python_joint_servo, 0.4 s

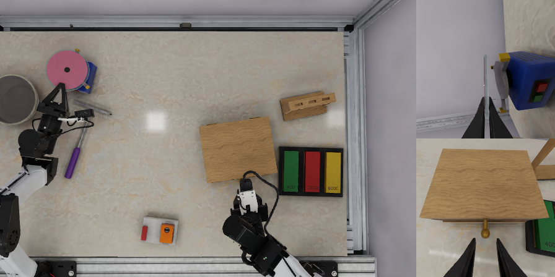R joints 53 76 36 -17 29 34, 250 -210 81, 68 8 -73, 15 -99 3, 34. L joints -6 126 57 65 8 96, 554 319 108, 97 -24 -7, -4 10 -99, 6. Camera 355 -94 1230, 5 -1 -100, 0 -100 1
right.servo_j([0.924, 1.319, 0.627, -0.292, 0.514, 0.592])
right.gripper.move(0.034)
left.servo_j([-0.102, 2.203, 0.996, 1.141, 0.143, 1.672])
left.gripper.move(0.006)

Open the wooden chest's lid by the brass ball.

right.servo_j([0.886, 1.359, 0.611, -0.178, 0.493, 0.551])
left.servo_j([-0.097, 2.271, 0.988, 1.225, 0.147, 1.673])
left.gripper.move(0.000)
